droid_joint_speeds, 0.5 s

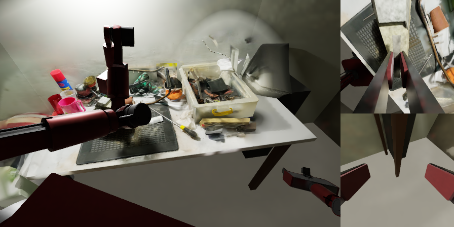R joints 111 -77 -86 -78 18 52 -10, 632 -416 -87, 75 1 -66, 3 -100 1, 92. L joints -153 -110 66 -76 50 126 -61, 595 472 207, -2 14 -99, 100 -3 -3, 10. Torso joints 514. Base. Head 18 42. Camera 87 16 672, 69 25 -68, 32 -95 -3

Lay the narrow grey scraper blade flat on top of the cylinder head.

[0.00, 0.00, 0.00, 0.00, 0.00, 0.00, 0.00, 0.00, 0.00, 0.06, 0.04, 0.02, -0.08, 0.02, -0.09, 1.00, 0.000, 0.000, 0.000, 0.000, 0.00, 0.00]
